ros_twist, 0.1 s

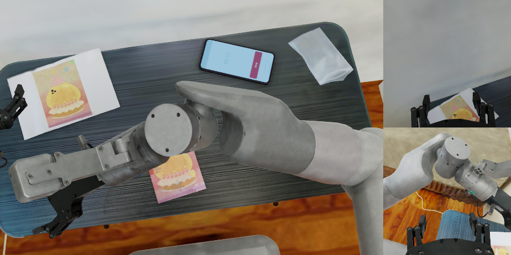R 254 235 309, -17 85 -50, 95 28 15, 70. L 460 317 233, 93 -25 -28, -27 -96 -1, 70. Camera 144 27 964, 28 -3 -96, -12 -99 0

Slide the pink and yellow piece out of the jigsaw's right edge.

right_twist: {linear: {x: -0.051, y: -0.058, z: -0.278}, angular: {x: -0.93, y: -0.09, z: 0.23}}
right_gripper: {position: 0.070}
left_twist: {linear: {x: 0.000, y: 0.000, z: 0.000}, angular: {x: 0.00, y: 0.00, z: 0.00}}
left_gripper: {position: 0.070}
